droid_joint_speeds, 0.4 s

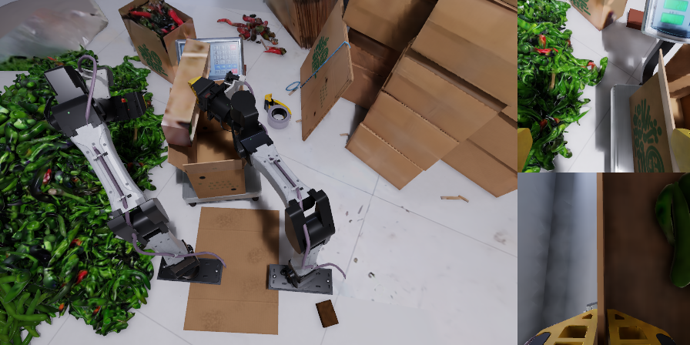R joints 34 100 88 23 -22 94, 415 172 523, 54 82 17, 10 14 -98, 3. L joints 37 99 126 -74 24 13, 366 374 471, 74 5 -68, 20 -97 15, 94. Camera -116 -36 1073, 46 2 -89, 8 -100 2

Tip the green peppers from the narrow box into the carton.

[0.07, 0.00, -0.27, 0.82, 0.39, 0.41, 1.00, 0.00, 0.00, 0.00, 0.00, 0.00, 0.00, 0.00]
